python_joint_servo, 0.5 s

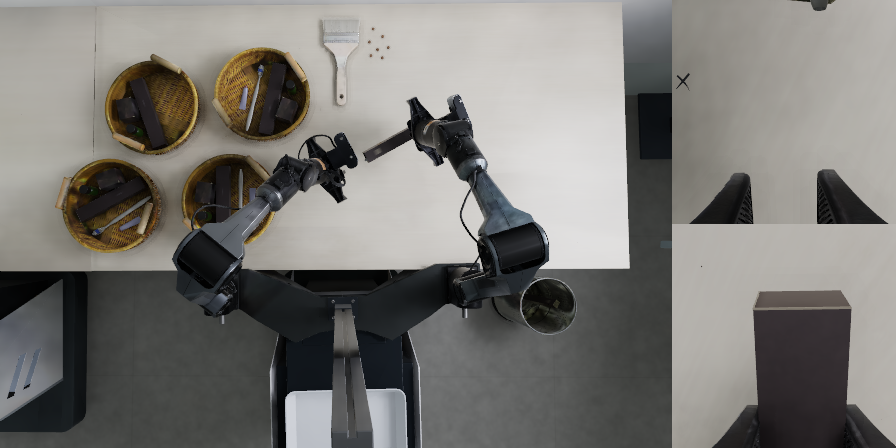R joints 16 103 -63 7 37 74, 374 -188 96, 30 15 -94, -85 -41 -34, 27. L joints -39 108 -63 -23 30 42, 290 3 77, 19 -38 -91, -90 -43 0, 24. Camera 110 2 1146, 4 1 -100, -3 -100 -1
right.servo_j([0.272, 1.800, -1.106, 0.115, 0.653, 1.298])
right.gripper.move(0.027)
left.servo_j([-0.682, 1.891, -1.098, -0.398, 0.522, 0.727])
left.gripper.move(0.024)

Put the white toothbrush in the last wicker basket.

right.gripper.move(0.024)
left.servo_j([-0.705, 1.957, -1.140, -0.440, 0.466, 0.741])
